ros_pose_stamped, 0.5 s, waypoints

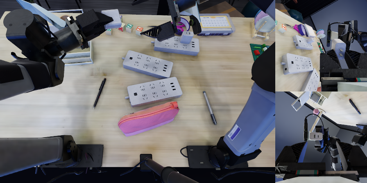R 389 27 235, -8 89 -44, -81 -31 -49, 88. L 374 128 236, 60 -80 3, -39 -25 88, 28. Camera 16 41 522, 40 -2 -91, 1 -100 3
right_pose: {position: {x: 0.3886, y: 0.0271, z: 0.2348}, orientation: {x: -0.763, y: 0.372, z: 0.272, w: 0.453}}
right_gripper: {position: 0.0876}
left_pose: {position: {x: 0.3743, y: 0.1276, z: 0.2364}, orientation: {x: 0.693, y: 0.054, z: 0.382, w: 0.609}}
left_gripper: {position: 0.0282}

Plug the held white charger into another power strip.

right_pose: {position: {x: 0.3759, y: 0.0395, z: 0.2630}, orientation: {x: -0.739, y: 0.360, z: 0.296, w: 0.487}}
right_gripper: {position: 0.0875}
left_pose: {position: {x: 0.3631, y: 0.1168, z: 0.2488}, orientation: {x: 0.659, y: 0.029, z: 0.407, w: 0.632}}
left_gripper: {position: 0.0119}
